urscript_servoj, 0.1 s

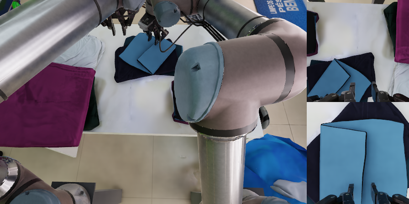R joints 104 -49 71 -115 -86 48, 698 26 83, 4 7 -100, 55 83 8, 32. L joints 61 -77 86 -98 -90 -30, 574 141 259, 0 0 -100, -3 100 0, 31. Camera 76 -3 749, 41 3 -91, 3 -100 -2
servoj([1.8216, -0.8515, 1.2369, -2.0095, -1.5081, 0.8429]) # right
rq_move(161) # right
servoj([1.0654, -1.3425, 1.4941, -1.7130, -1.5753, -0.5186]) # left
rq_move(164) # left

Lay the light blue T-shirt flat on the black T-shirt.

servoj([1.8218, -0.8472, 1.2419, -2.0155, -1.5079, 0.8434]) # right
rq_move(162) # right
